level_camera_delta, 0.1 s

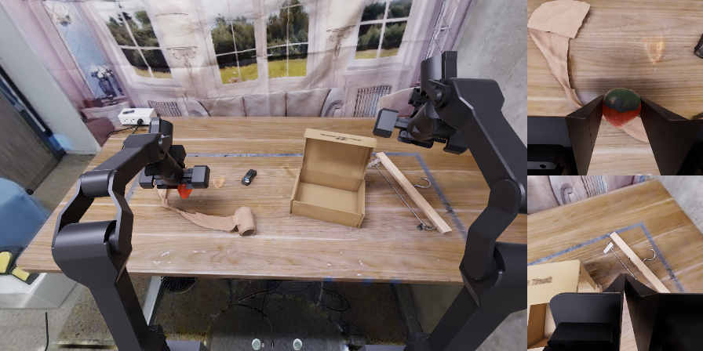R 358 399 499, 24 79 56, 91 1 -41, 0. L -250 567 501, 4 93 36, 100 -3 -4, 36. Camera 653, -1 72 69, 100 2 0

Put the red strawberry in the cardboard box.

R503499499500500500501 L570494500504507498484
